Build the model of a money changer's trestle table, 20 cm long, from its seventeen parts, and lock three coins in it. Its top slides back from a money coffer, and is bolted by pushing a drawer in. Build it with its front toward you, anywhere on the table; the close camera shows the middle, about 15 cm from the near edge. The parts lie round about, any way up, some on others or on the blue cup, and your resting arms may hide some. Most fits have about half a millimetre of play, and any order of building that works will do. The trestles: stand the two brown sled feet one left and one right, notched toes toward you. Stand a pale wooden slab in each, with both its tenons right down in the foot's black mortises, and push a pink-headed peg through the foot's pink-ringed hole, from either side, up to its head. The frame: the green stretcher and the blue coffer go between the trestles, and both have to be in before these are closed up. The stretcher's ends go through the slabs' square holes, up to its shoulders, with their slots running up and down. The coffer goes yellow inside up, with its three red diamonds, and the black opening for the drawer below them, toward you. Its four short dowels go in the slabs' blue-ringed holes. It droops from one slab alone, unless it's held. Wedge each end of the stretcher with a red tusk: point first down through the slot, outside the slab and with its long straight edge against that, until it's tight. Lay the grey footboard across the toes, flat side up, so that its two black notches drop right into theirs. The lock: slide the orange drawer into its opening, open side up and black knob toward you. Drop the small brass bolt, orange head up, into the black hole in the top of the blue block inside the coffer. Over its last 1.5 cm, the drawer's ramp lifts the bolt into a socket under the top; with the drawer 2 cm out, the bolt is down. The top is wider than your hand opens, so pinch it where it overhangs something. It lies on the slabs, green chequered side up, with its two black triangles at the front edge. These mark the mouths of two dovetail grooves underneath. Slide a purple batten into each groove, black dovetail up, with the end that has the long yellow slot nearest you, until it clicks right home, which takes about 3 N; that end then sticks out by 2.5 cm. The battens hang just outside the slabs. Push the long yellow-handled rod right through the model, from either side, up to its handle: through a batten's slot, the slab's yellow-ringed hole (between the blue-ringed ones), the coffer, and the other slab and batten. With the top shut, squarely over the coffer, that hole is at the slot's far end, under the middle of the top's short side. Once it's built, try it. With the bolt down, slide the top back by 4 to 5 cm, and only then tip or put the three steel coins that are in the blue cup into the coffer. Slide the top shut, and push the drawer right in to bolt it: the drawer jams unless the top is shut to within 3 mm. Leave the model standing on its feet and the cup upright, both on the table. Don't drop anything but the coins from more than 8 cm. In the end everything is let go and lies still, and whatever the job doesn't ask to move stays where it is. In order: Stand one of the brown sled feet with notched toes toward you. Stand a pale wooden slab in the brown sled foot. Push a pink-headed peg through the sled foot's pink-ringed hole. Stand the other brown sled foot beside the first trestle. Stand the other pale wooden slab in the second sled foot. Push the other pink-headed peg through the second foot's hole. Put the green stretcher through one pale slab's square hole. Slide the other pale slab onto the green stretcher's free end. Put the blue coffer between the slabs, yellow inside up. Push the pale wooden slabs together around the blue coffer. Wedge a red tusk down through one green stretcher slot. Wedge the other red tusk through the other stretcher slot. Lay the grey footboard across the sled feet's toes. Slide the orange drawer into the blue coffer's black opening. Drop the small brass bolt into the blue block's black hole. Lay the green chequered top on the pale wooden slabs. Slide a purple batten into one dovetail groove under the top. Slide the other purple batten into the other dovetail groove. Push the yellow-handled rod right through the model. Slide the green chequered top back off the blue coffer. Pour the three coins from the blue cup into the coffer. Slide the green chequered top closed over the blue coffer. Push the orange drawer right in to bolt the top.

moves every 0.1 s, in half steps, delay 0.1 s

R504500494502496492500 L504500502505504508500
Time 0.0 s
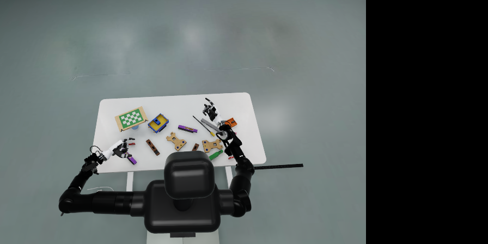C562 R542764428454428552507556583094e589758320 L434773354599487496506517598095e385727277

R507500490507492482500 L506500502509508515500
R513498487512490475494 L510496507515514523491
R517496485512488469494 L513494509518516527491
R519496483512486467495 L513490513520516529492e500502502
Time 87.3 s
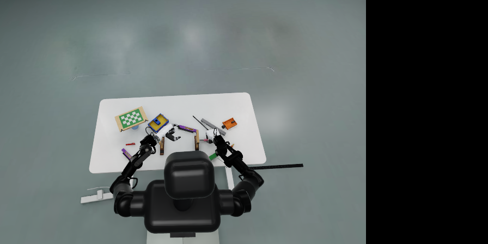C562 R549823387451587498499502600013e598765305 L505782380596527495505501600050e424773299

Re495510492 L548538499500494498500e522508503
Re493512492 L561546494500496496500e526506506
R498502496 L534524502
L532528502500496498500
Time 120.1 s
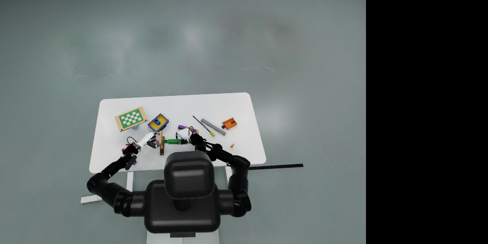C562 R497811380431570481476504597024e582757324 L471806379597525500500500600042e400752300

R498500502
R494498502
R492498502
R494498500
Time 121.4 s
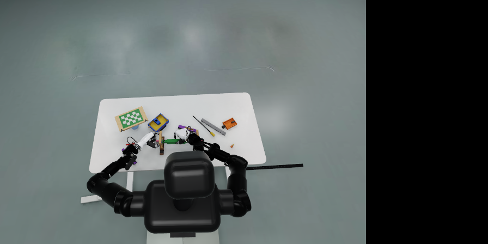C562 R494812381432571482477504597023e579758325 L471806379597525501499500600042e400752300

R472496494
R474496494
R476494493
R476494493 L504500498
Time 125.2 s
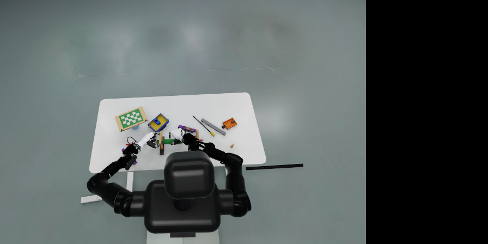C562 R486810380431570480475503597039e574756327 L471806379597525500500500600042e400752300

R508504504
R504502502
R504502502
R504502502
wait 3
R504496500
R506490498
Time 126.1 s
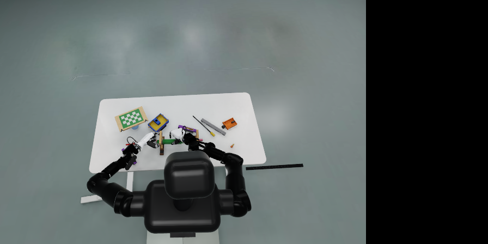C562 R487811381432571481476504597039e574756327 L471806379597525500500500600042e400752300

R510474501
R516460503
R532442506502500502505
R546432505500502502505
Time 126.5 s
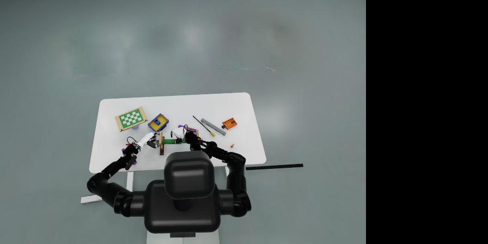C562 R491804380431570480476504597040e580753327 L471806379597525500500500600042e400752300

R568426506500504504506
R580424505500504506506e579450489
R594432508500508508507e586448477
R598436508500508508506
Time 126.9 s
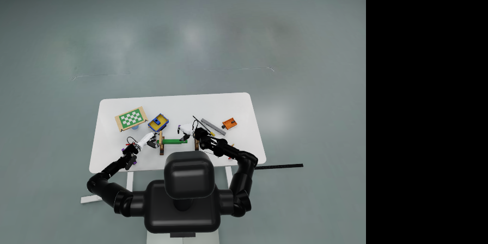C562 R506789381428566481479505598044e593746324 L471806379597525500500500600042e400752300

R590456506498510508507
R580472503498510508506
R574480501497508510505
R546488501500506506500
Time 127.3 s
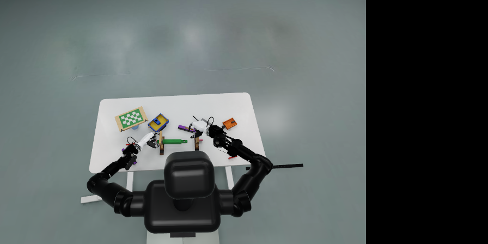C562 R522782381422561484484505599047e605740317 L471806379597525500500500600042e400752300

R548502501500508506506
R558506498499510510506e539482460
R576512501499512510500e541480452
R562534498502510508500
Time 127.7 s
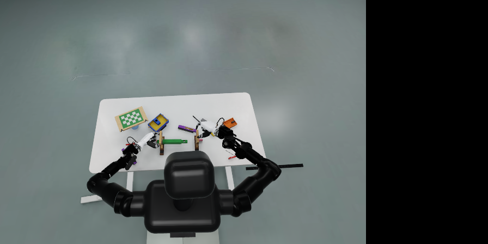C562 R533782381418556489489504599050e612738310 L471806379597525500500500600042e400752300

R552554499502512508500
R540560496500512508500
R518564497500508506500
R500564496
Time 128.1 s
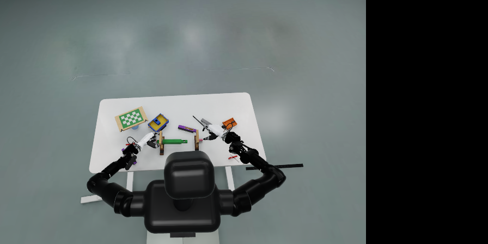C562 R541793382414552497497502600050e615741304 L471806379597525500500500600042e400752300

R488558495498502502500
R490546497500504502500
R492528498
R490522497
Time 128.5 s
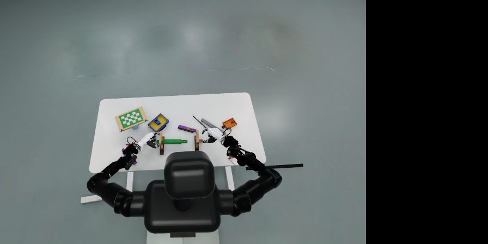C562 R540802381414551498499502600050e613746304 L471806379597525500500500600042e400752300

R488520499
R486522497
R488516497
R490514497
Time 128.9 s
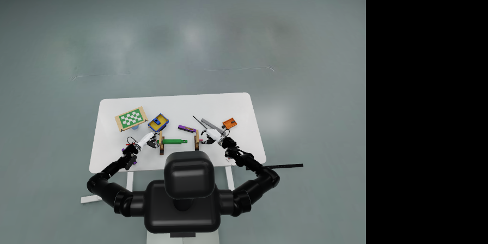C562 R538805381414551498499502600050e612748305 L471806379597525500500500600042e400752300

R492514500
R490516499
R490512499
R494508498
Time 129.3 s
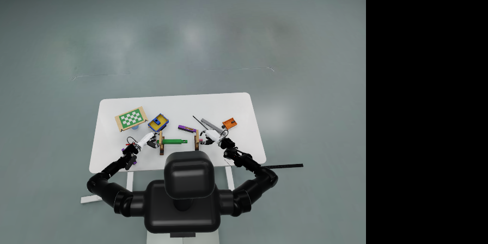C562 R536808381414551498499502600050e611749305 L471806379597525500500500600042e400752300

R498502498
hold
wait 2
R488506499
R482510499
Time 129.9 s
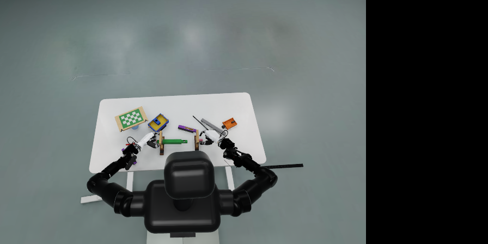C562 R536808381414551498499502600050e610750306 L471806379597525500500500600042e400752300

R480510499
R490506499
R490506499
R488508501
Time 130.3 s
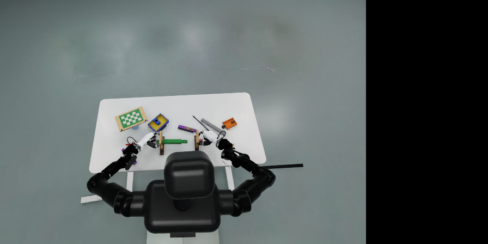C562 R533810381414551498499502600050e609752307 L471806379597525500500500600042e400752300

R486508501
R486508501
R490506501
R494502500500502502460
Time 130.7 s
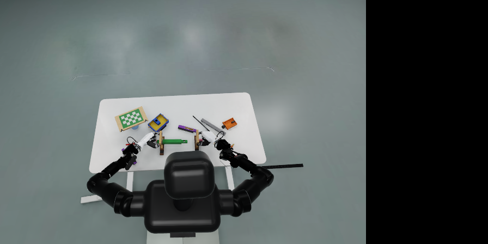C562 R531811381414550498498502600050e607753307 L471806379597525500500500600042e400752300

R498500502500502502460
R498500500500500500462
R498500500500500500462
R498500500500500500462
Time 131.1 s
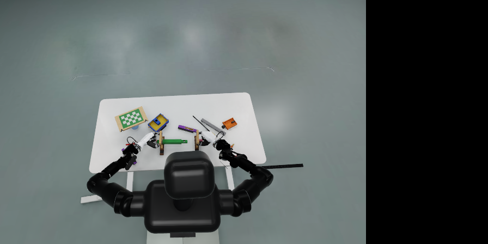C562 R531811381413550498499502600043e607753307 L471806379597525500500500600042e400752300

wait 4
R494500500 L498500500500500498490
R490498499 L496500500500500494490
R484496499 L494502500498500492490
R480494499 L494502500498500492490
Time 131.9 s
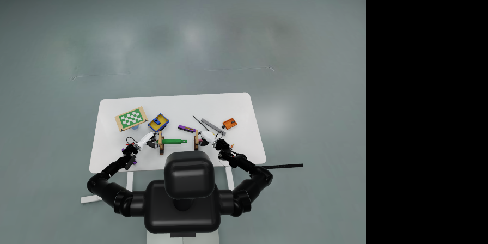C562 R529811381414550499500502600043e606754308 L471806379598522500500500600042e400753300

R476494499
R474496498
R470496498
R470496500
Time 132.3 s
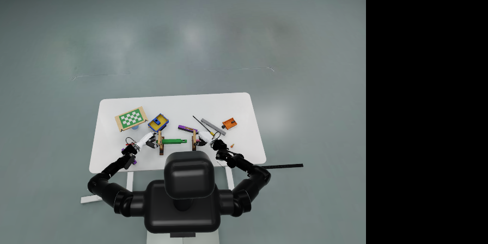C562 R524811380414550499500502600043e604755309 L470806379598520500500500600042e401753299

R478496501
R484498501
R486498501
R486498501
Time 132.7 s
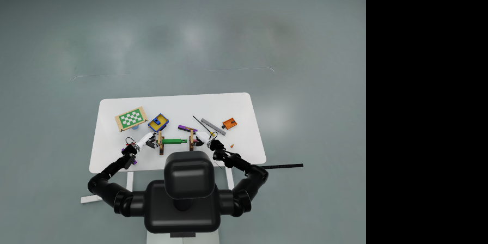C562 R521811380414550498499502600043e602756311 L470806379598520500500500600042e401753299

R488498501
R492498502502500500490
R492498502
R490498501
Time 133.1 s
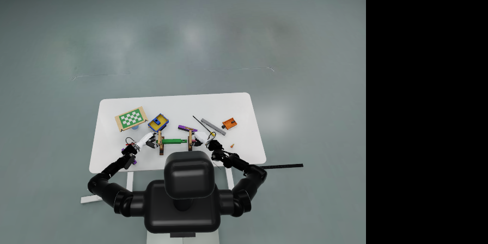C562 R519811380414550499499502600043e601757311 L470806379598520500500500600042e401753299

R488498501
R492498502
hold
hold
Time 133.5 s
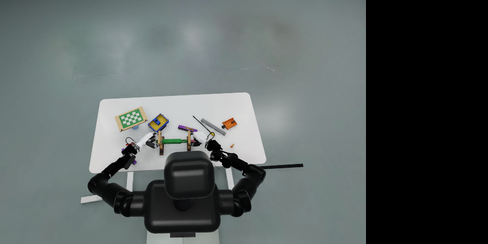C562 R517811380413550498499502600043e600757312 L470806379598520500500500600042e401753299

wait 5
R496500502
R492500502500498500490
R494500502
hold
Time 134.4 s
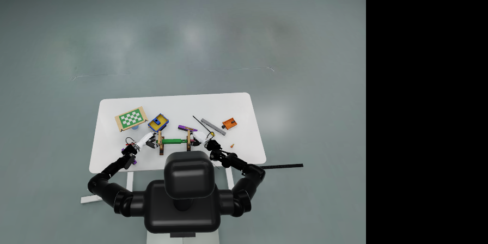C562 R516811381414550498499501600043e600758312 L470806379598520500500500600042e401753299

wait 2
R498500498
R496500500
R496502498
hold
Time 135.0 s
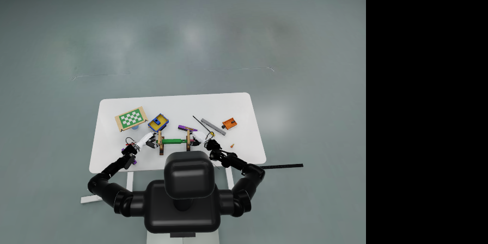C562 R516811380413550498498501600043e599758312 L470806379598520500500500600042e401753299

R498500498
hold
R496498498
R496498498
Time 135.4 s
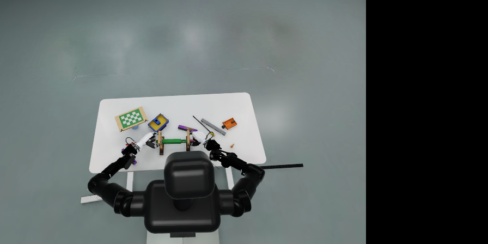C562 R515811380414550498499502600043e599758312 L470806379598520500500500600042e401753299

R496498500
R496500500
R496500500
hold
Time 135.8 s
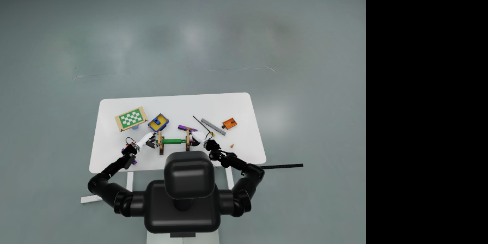C562 R515811380413550498498502600043e599758313 L470806379598520500500500600042e401753299

R496500500
R492500500
R494500500
hold
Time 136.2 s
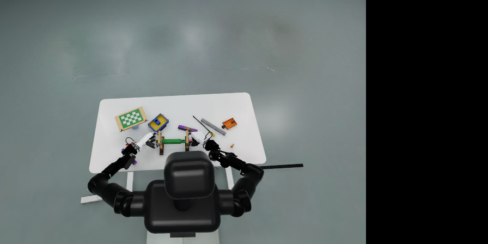C562 R513811380413550498498502600043e598758313 L470806379598520500500500600042e401753299

hold
hold
R496500502
R492500502
R488500499
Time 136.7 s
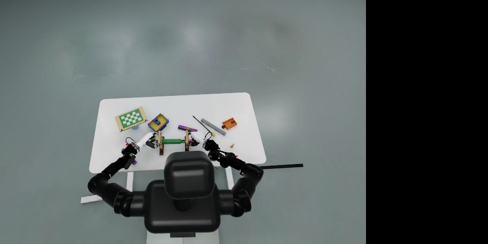C562 R513811380414550498498501600043e598758313 L470806379598520500500500600042e401753299

R490500499
R494500500
hold
hold
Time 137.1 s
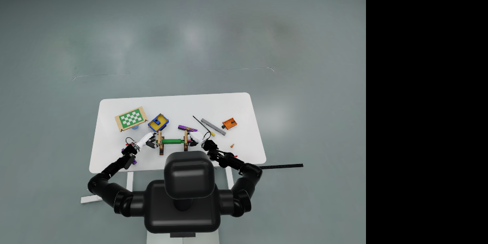C562 R511811380413550498498501600043e597759314 L470806379598520500500500600042e401753299

hold
L500500500500500500536
L500500500500500500536
L500500500500500500524
L502498500500500500506
hold
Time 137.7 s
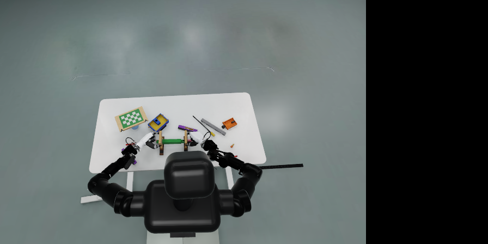C562 R511811380414550498498501600043e597759314 L470806379598520500500501600066e401753299

hold
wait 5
L492498502
L484496501
L472490506502502504500
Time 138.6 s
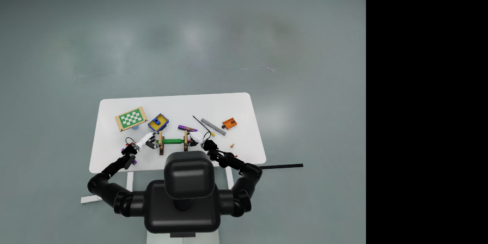C562 R511811380414550498498501600043e597759314 L469806379598520500500501600066e400752299

L463482510503504508500
L471468522509508519496
L484460531512512527500
L496452538514516531500
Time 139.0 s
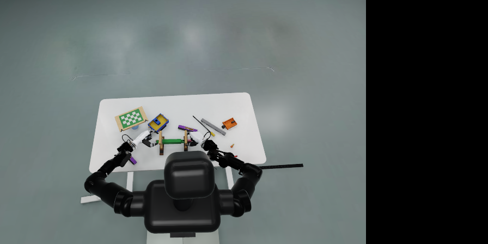C562 R511811380414550498498501600043e597759314 L464801382595531496506497600066e398747301

L500452540514518533500
L499454542516518533492
L500458540516516531492
L500466540516516531493
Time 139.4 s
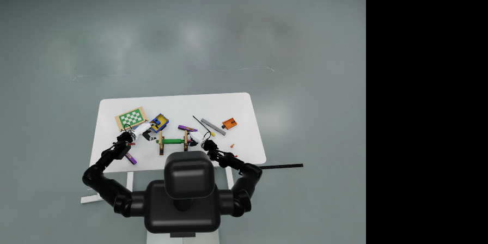C562 R511811380414550498498501600043e597759314 L464794389584554488520490598061e398740308

L500472540516516533500
L501478542514516533494
L504482540514518531500
L506490540514518531495
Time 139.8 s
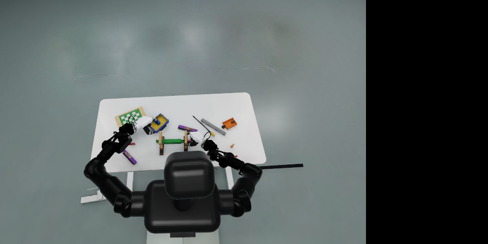C562 R511811380414550498498501600043e597759314 L462792396567573486534487593053e402735315

L506498540514516531500
L508506539514516531494
L508512539514518531500
L508520537512518531500
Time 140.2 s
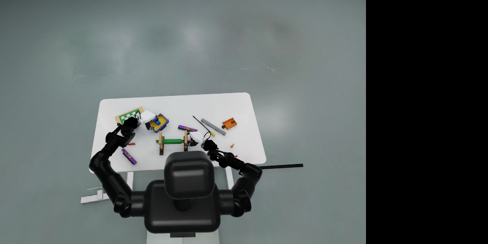C562 R511811380414550498498501600043e597759314 L461795404545588487548488587044e408732322

L508524539514516531500
L510532539514518531500
L510536537512518529500
L513522523507510518500
